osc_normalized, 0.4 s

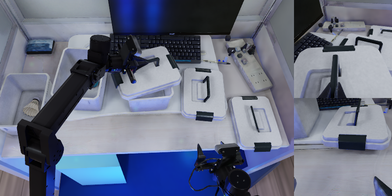R 232 -261 69, 94 15 -30, 12 -98 -14, 87. L 508 -31 198, 30 -89 -34, -95 -32 1, 7. Camera 1 -3 863, 48 -4 -88, -3 -100 3

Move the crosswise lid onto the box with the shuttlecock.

[0.000, 0.000, 0.000, 0.000, 0.000, 0.000, -1.00, -0.053, 0.173, 0.087, 0.001, 0.013, 0.134, 1.00]
